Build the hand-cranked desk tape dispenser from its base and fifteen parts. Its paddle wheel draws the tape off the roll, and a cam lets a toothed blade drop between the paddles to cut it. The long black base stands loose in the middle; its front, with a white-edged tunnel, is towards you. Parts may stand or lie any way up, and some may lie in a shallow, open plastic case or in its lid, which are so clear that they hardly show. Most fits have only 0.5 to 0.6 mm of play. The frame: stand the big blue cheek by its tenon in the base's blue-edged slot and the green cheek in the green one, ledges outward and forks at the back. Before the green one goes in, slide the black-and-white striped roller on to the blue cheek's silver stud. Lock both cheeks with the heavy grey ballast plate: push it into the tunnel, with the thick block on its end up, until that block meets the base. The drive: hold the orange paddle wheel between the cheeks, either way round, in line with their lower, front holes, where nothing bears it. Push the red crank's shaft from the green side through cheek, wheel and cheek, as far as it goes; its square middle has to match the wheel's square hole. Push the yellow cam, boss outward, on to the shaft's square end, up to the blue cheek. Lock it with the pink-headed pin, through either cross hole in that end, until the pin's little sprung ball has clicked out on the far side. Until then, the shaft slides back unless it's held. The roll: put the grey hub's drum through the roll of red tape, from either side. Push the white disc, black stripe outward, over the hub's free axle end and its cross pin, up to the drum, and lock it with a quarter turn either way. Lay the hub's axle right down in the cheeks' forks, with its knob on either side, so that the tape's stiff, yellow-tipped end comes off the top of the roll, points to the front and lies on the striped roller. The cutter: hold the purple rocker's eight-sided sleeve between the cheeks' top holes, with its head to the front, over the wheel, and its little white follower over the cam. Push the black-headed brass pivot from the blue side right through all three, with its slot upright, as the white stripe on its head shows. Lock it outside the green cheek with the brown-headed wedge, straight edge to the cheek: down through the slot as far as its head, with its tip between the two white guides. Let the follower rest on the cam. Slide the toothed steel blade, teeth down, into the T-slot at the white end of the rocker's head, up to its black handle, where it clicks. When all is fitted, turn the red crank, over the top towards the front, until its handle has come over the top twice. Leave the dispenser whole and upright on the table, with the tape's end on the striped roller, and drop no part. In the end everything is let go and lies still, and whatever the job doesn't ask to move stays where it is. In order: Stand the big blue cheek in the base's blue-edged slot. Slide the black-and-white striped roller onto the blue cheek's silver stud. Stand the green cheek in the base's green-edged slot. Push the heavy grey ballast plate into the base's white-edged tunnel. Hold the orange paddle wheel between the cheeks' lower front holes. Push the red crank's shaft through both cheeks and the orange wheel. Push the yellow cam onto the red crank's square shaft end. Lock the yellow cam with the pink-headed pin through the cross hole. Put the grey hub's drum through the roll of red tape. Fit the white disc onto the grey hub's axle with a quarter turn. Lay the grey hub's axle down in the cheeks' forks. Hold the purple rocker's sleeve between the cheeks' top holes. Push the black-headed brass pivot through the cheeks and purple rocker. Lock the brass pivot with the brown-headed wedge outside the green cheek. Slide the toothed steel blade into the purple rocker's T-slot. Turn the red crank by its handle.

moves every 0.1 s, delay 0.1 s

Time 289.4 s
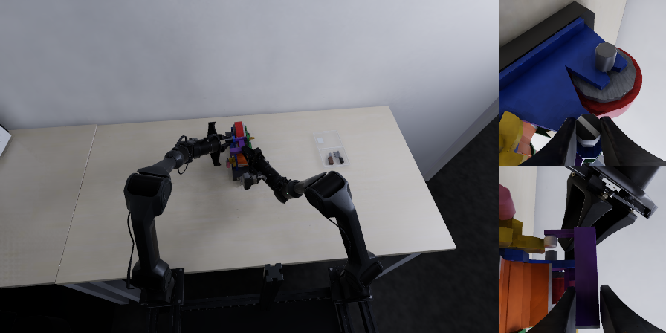C557 R490714415436499577500400499016 L475718427555555563490429570019

R501501500500500500507
R500501500499500500505
hold
hold
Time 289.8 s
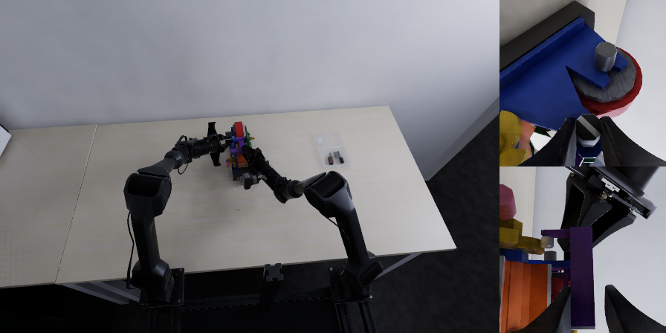C557 R490714415436498577501400498023 L475718427556555563490429570019

hold
R498501491499500500512
R496500483500500500512
R494498472498499500508
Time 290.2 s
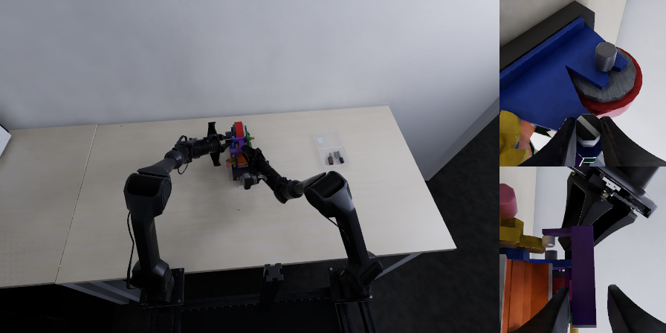C557 R490715414437500578500400500034 L475718427556555563490429570019

R490492463497497501500
R510488483485503505500
R530488506474509509500
R552495527465516514500
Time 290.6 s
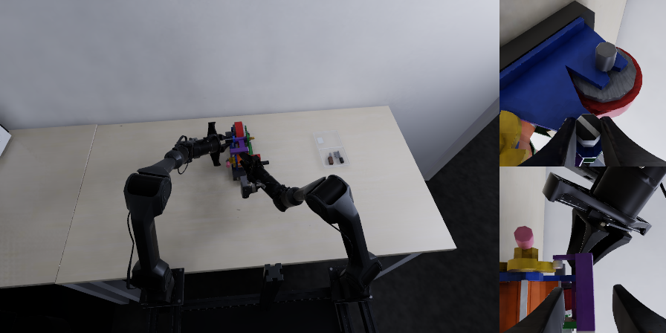C557 R490712406437507577503401512035 L475718427556555563490429570019

R567503537461521516500
R575509536460524517500
R576510532462525519500
R577508526465527520500
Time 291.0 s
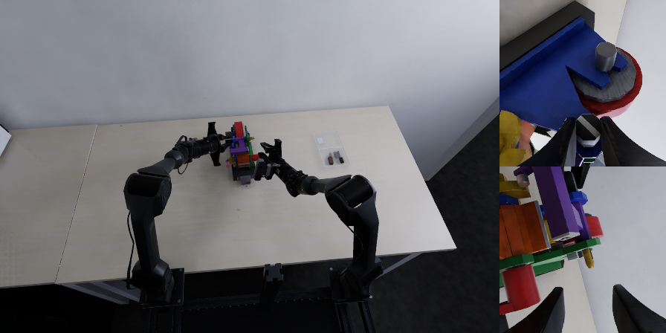C557 R513715419456534583527416548035 L475718427556555563490429570019

R578508520467529520500
R578509513469530520500
R579509507470531520500
R579511500472533520500
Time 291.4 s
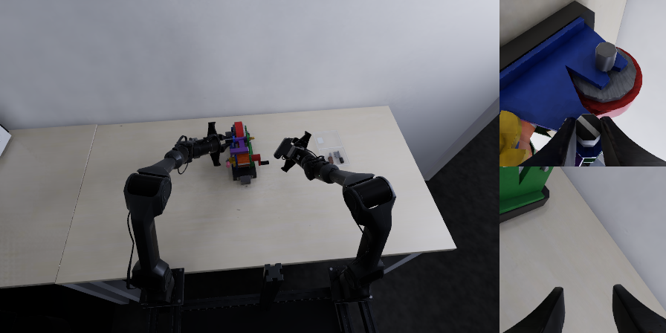C557 R539718425475556579560445558035 L475718427556555563490429570019

R580512495473534520500
R577515489474535520500
R575518485475537520500
R567524483477536520500
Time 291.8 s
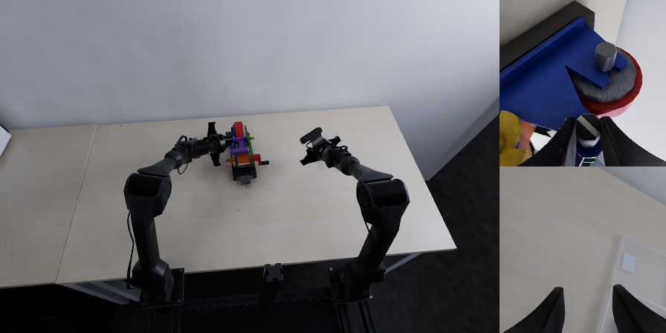C557 R564724423491575566589477538035 L475718427556555563490429570019

R562530482478535519500
R544537488483526514500
R529542493487519511500
R514536501493510506500
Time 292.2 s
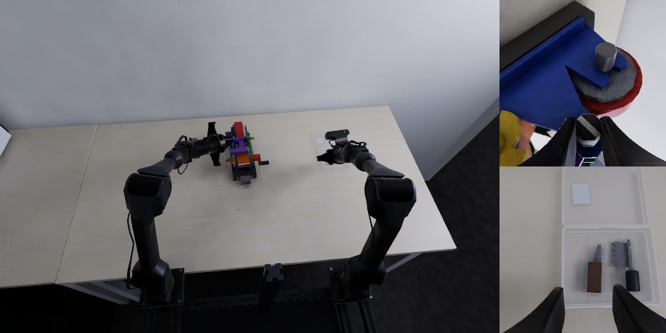C557 R581734419498586552600497509035 L475718427556555563490429570019

R506529507497505503500
R503515508
R503505507
R503499504
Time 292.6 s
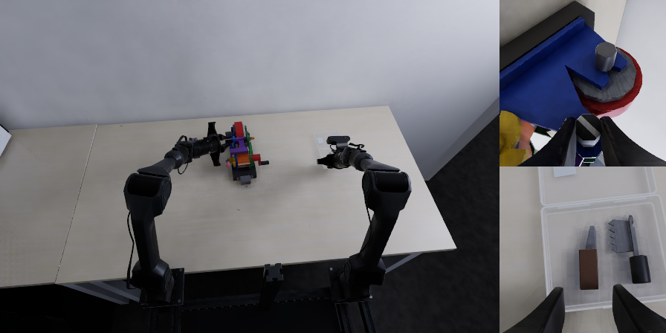C557 R582742419498588548600500505035 L475718427556555563490429570019

R503498503
R503499503
R502499503
R502499502
hold
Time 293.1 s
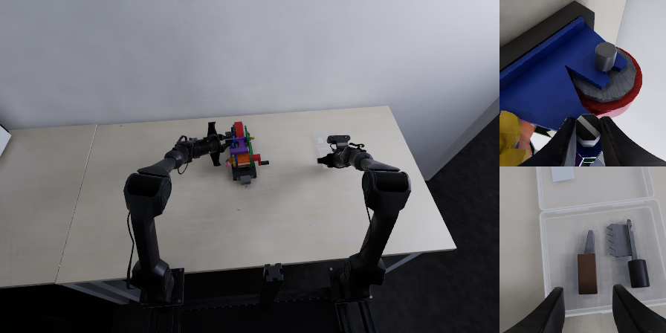C557 R582742420498587549600500505035 L475718427556555563490429570019

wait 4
R500504503
R501506505
R500506504
R500506503
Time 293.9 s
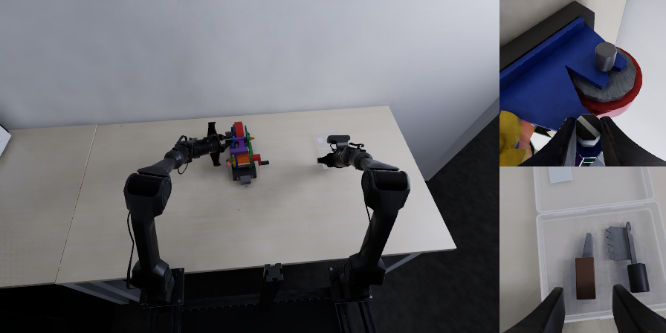C557 R582743421498587549600499505035 L475718427556555563490429570019

R500506504
R500507505
R499507505
R499507504
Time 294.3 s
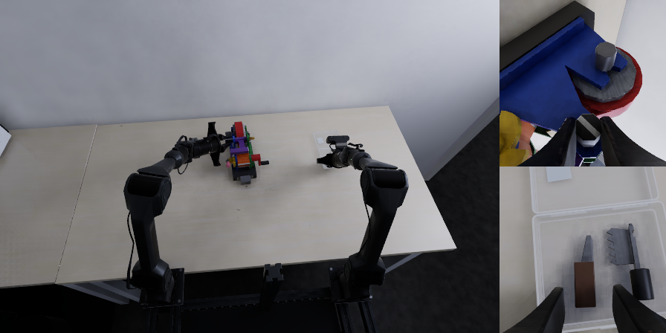C557 R582745423498587549600499505035 L475718427556555563490429570019

R499504502
R499501501
hold
hold
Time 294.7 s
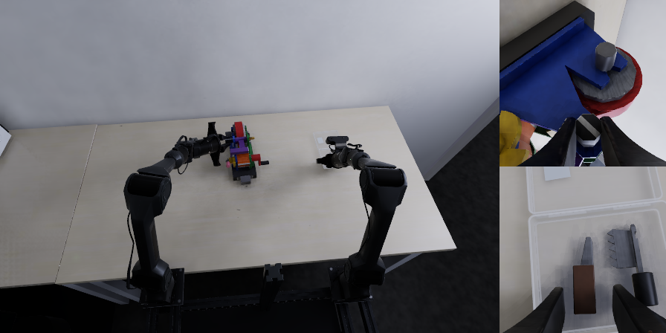C557 R582747423498587549600499505035 L475718427556555563490429570019

R499500500500499500465
R499500500500499500465
R499500500500499500479
R500500500500500501486
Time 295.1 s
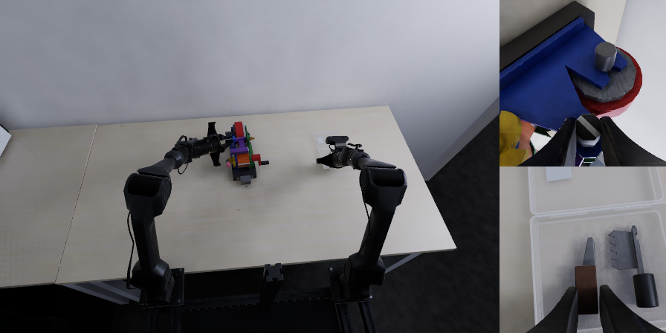C557 R582746423498587549600499506015 L475718427556555563490429570019

R500500500500500500486
R500500500500500500486
hold
hold
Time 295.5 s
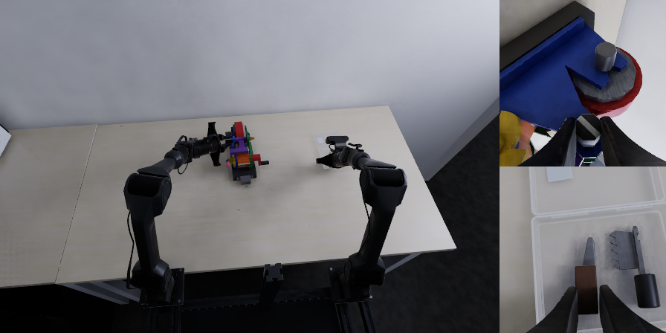C557 R582746423497587549600500506015 L475718427556555563490429570019

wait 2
R500490499
R499481499
R493469501500493496490
R487459504501487493490
R477459507502475485490
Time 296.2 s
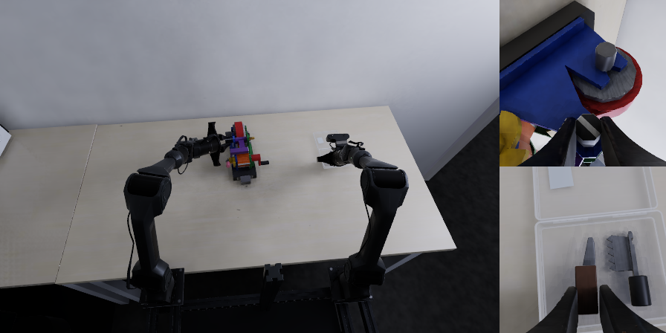C557 R582740424498587550600497509015 L475718427556555563490429570019

R468463508502466479490
R462469508502459473490
R461473507503456470490
R461474507504456469490
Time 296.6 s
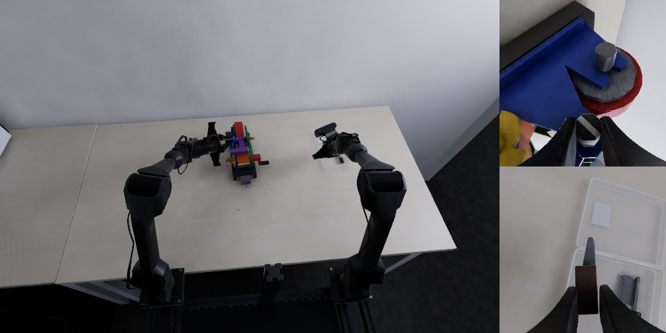C557 R572730428498585552584473547015 L475718427556555563490429570019

R462475507505456469490
R462474507506457468490
R461474507506457467490
R460474506507458466490
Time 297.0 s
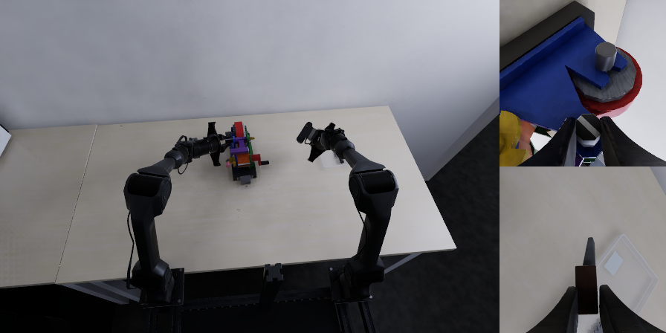C557 R560724432499582557539448576015 L475718427556555563490429570019

R460474505507458466490
R459475504508459466490
R459475503508460465490
R458476502509461464490
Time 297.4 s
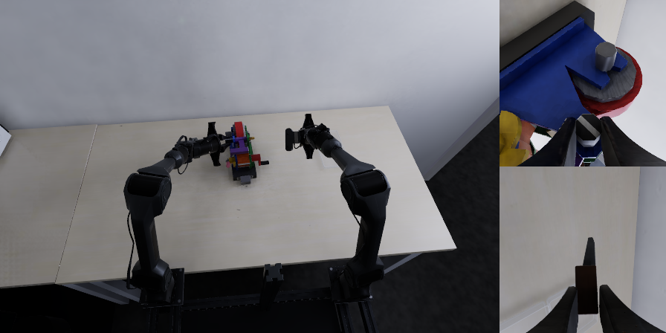C557 R546716434499577564480437575015 L475718427556555563490429570019

R457475501510462464490
R455476500511463463490
R454477499511464462490
R451477497512465462490
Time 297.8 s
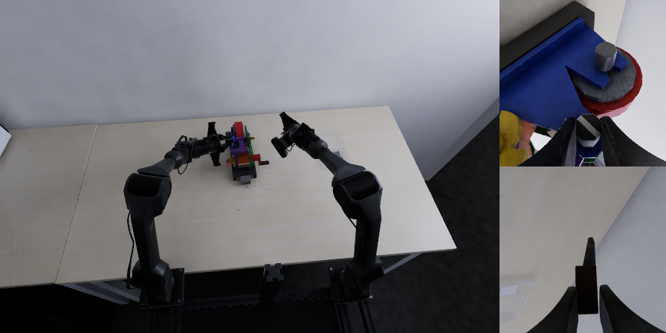C557 R531707435496568573430446547015 L475718427556555563490429570019

R450477495513465461490
R447478493515467461490
R445479491516469462490
R448488490514475468490
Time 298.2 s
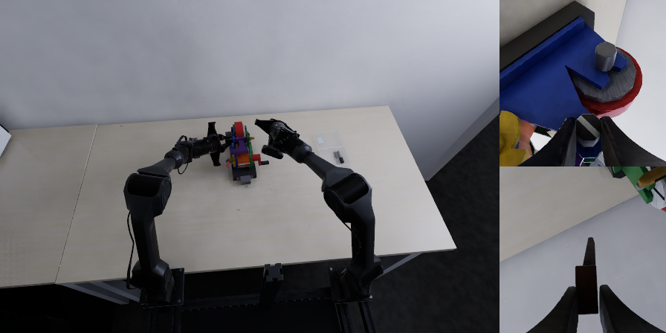C557 R513700434490558581403476505015 L475718427556555563490429570019

R452496490512480473490
R465508492508488483490
R476517494504495490490
R488514497501499496490
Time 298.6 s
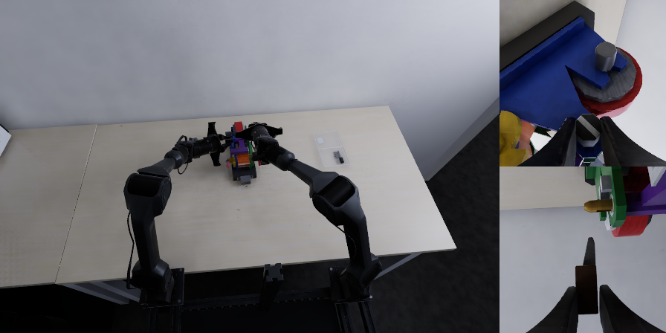C557 R499701431485551585401498484015 L475718427556555563490429570019

R496508499
hold
R501497499
R501498499
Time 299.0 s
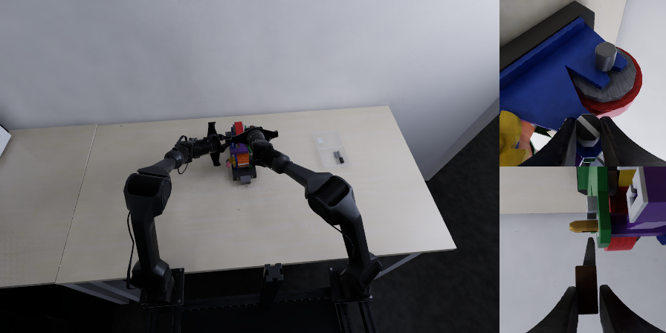C557 R497704431485551584401498484015 L475718427556555563490429570019

R501498498
R501498499
R501498499
R501498499
hold
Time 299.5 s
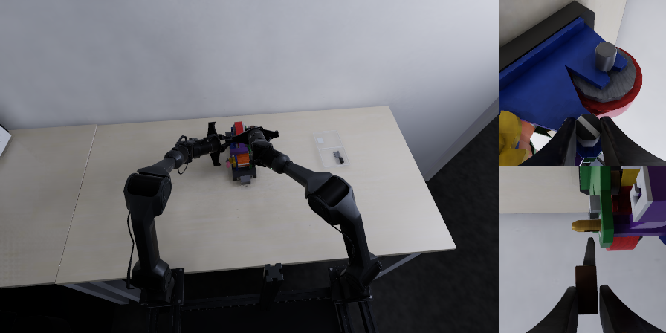C557 R498704431486551585401499484015 L475718427556555563490429570019

hold
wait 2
R497498499502500500490
R496498499
R497499499
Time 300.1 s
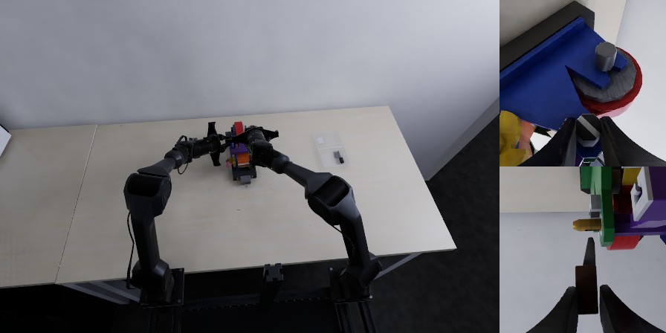C557 R497703431486550585401499485015 L475718427556555563490429570019

R498502499
R500503500
R500505500
R500506500
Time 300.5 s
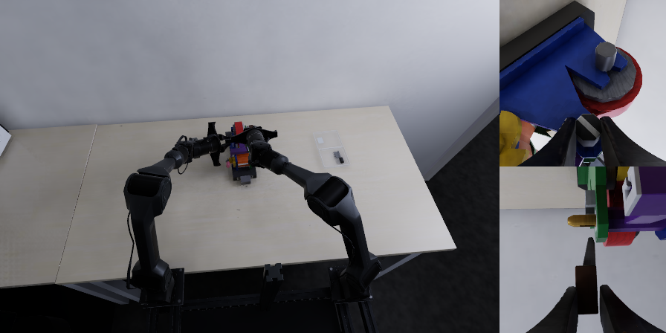C557 R497703430486549586401499485015 L475718427556555563490429570019

R500507500
R500507499
R500508499
R500508499
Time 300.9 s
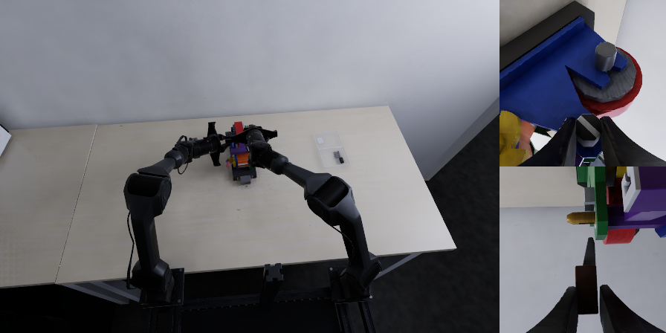C557 R497702431486549586401499485015 L475718427556555563490429570019

R500508499
R500508499
R500507499
R500505500
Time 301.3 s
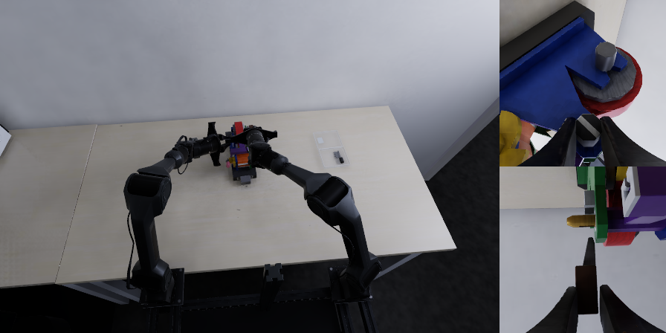C557 R497703430486549586401499485015 L475718427556555563490429570019

R500502500
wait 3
R500501500
R501502500500501500490
R501503500
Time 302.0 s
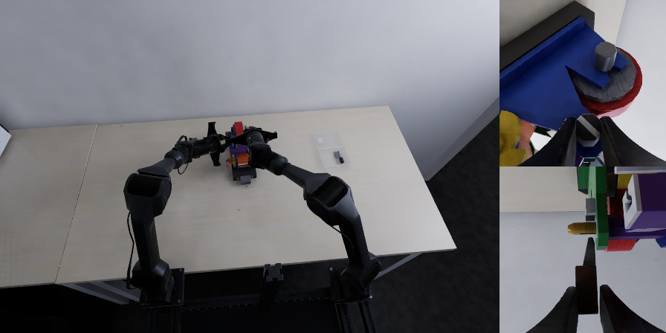C557 R497704430487550586401499485015 L475718427556555563490429570019

R500503500
R500504500
R500504500
R500505500
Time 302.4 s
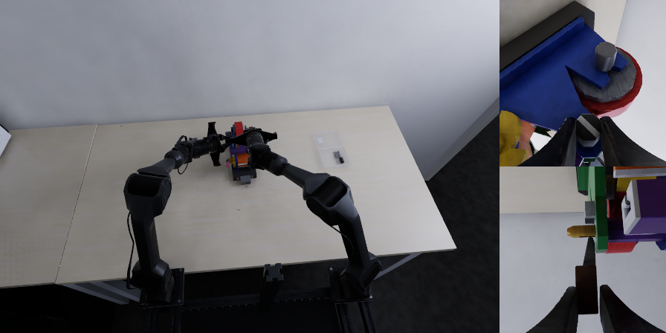C557 R497705430487550586401499485015 L475718427556555563490429570019

R500504500
R500504500
R500502500
hold
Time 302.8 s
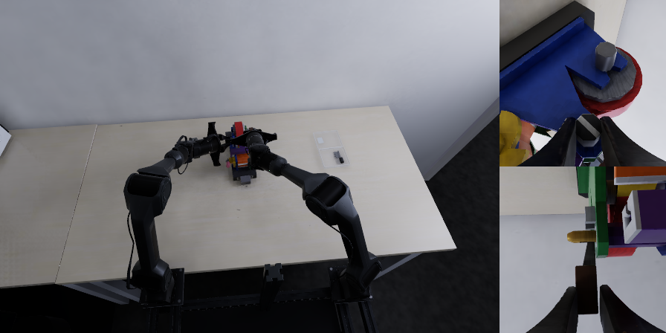C557 R497706430487550586401499486015 L475718427556555563490429570019

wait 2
R500504500
R499507500
R499510500
R499510500
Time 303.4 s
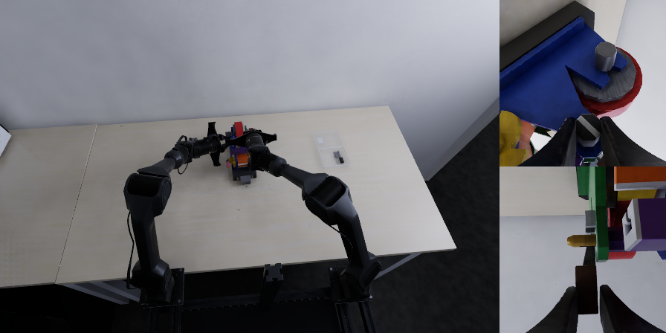C557 R497707430487550586401499486015 L475718427556555563490429570019

R499507500
R499505500
R498504500
R498504500
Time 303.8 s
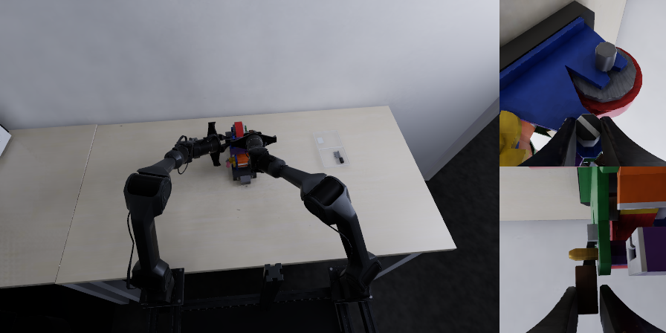C557 R497710430488550586401500487015 L475718427556555563490429570019

R498505500
R498504500
R498502500
R498501500
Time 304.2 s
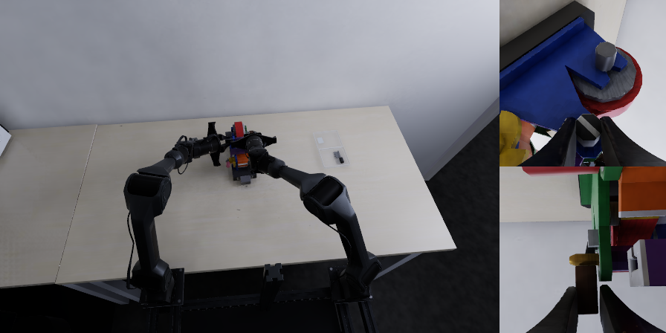C557 R497711430488550586401500487015 L475718427556555563490429570019

R498501499
R498501499
R498501500
R498501500
R500500500499500500514
R502499500500501500507
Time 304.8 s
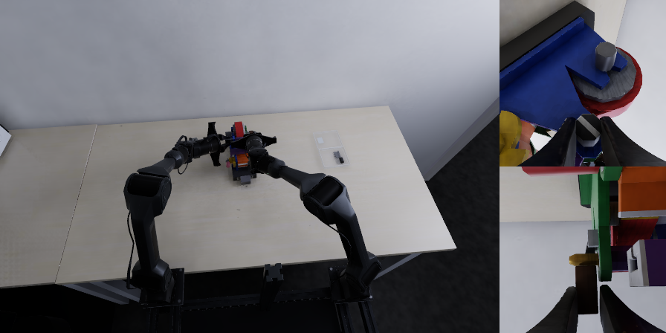C557 R497711430488550586401500487017 L475718427556555563490429570019

R502499500
R502499501
hold
hold
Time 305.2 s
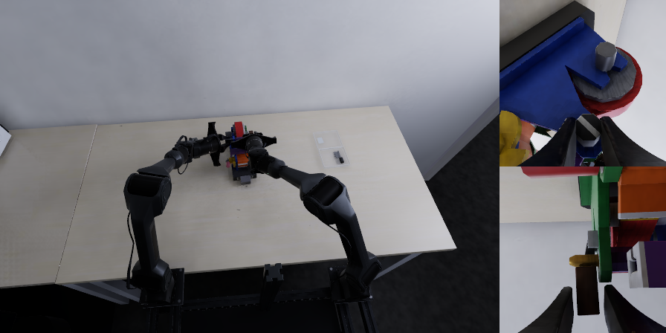C557 R497711430488550586401500487022 L475718427556555563490429570019

L500500500500500500514
L500500500500500500507
L500500500500500500505
L499503501
L499504501
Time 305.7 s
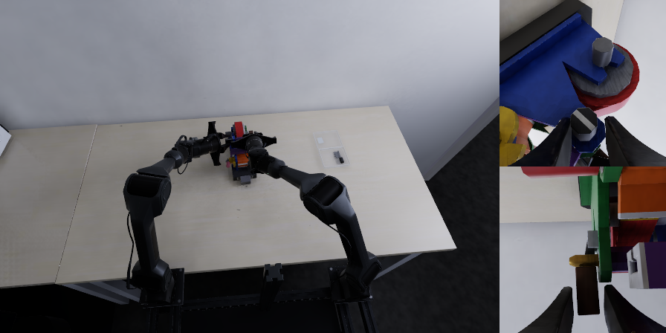C557 R497711430488550586401500487022 L475717427556554563490429570026

L499504501
L499504501
L499503501
L499503501
L499503501
L498503501
L499502500
hold
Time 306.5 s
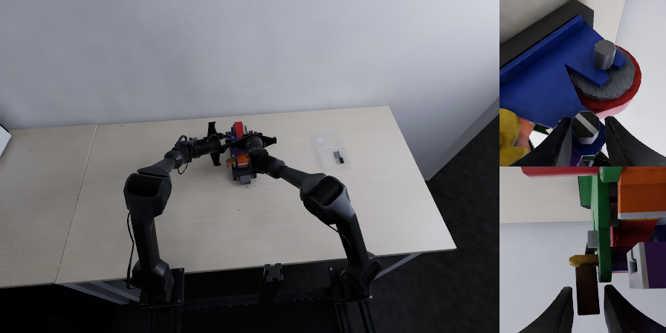C557 R497711430488550586401500487022 L475718427556554563490429570026

hold
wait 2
R501495492500500500507 L495495495
R502490484500500500507 L490491490
R516489481498506505505 L486483481501502501500
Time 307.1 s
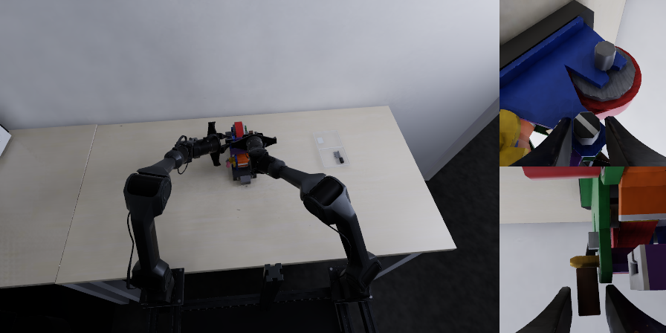C557 R497711429488550586401500487026 L474718427556554563490429570026

R529487482496512510500 L483477475502503502500
R552495493492524517500 L494470469507513509500
R570503502489534523500 L506467465512522515500
R584512509487541527500 L517469465516529522500
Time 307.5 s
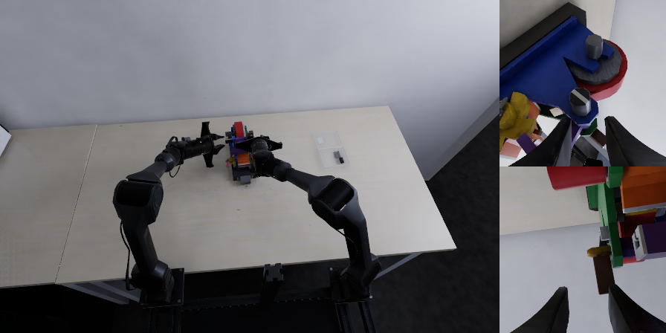C557 R505708424493554584401488499029 L470710420556554563498426567026

R588516510487544529500 L522474466518532526500
R585518506488545529500 L524479468520534529500
R580518503489545530500 L523479471521534530500
R575518498490545530500 L518479475522533531500
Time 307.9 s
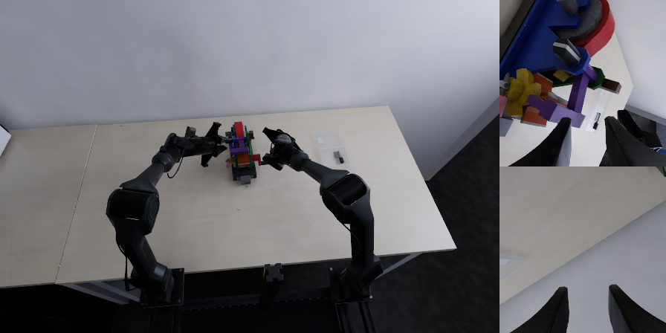C557 R534714429515567572424461552029 L477701410560561552544420541026

R571517496491545530500 L515479477522532531500
R565515494492545531500 L509480480522530532500
R561514493493546531500 L506480481523528532500
R556514491494546531500 L501481485520524528500
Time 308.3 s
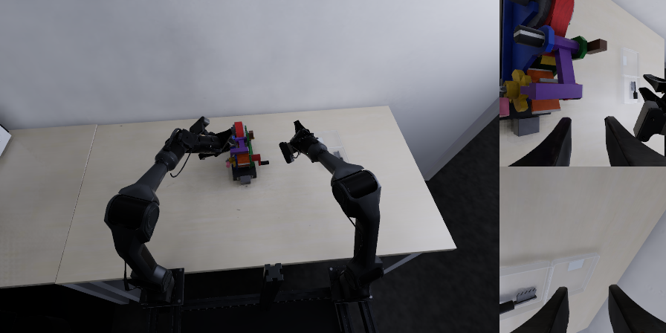C557 R556720428524580555473451583029 L481695404555569547577437503026

R553515490494546530500 L498482488518520525500
R548516488495545530500 L497487492511512516500
R544516488495545530500 L498492495506507509500
R540516488495545531500 L499496497502503503500
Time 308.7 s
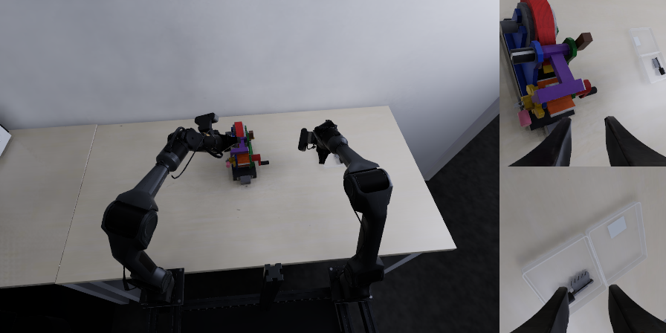C557 R574724425521590538531457584029 L480691401548573548587454482026

R537515489495545531500 L500497498
R533513491496545531500 L500497499
R531512492496545531500 L500497499
R528512494497543531500 L500497499
